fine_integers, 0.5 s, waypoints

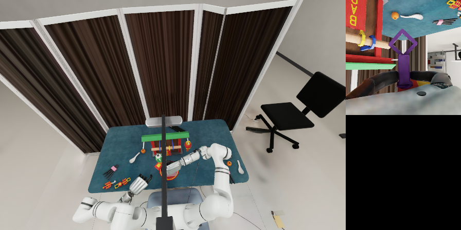R 308 53 319, 62 65 -44, -73 68 -2, 15, tips 3 106 104, -9 120 135, -14 82 80, -29 82 69, -48 84 66. L 236 168 261, 58 -49 -66, 25 -66 71, 60, tips -2 86 123, 13 136 140, 14 82 76, 29 81 63, 47 85 58. Camera -106 -20 1255, 69 -2 -73, -7 -100 -4
30826,5323,31874,-8311,18876,4972,1500,256,10619,10429,-926,12023,13542,-1359,8219,7982,-2909,8189,6874,-4827,8415,6607,23585,16803,26104,22907,6025,6189,6001,-232,8577,12299,1259,13630,14006,1390,8242,7574,2881,8139,6346,4685,8518,5813

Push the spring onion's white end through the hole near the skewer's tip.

23076,9817,31693,-6697,24162,5963,0,248,10592,10490,-924,11960,13521,-1359,8219,7982,-2908,8189,6874,-4827,8415,6607,24155,21510,20134,20515,11478,2775,6591,-235,8604,12278,1262,13598,14004,1385,8243,7562,2881,8139,6346,4685,8518,5813
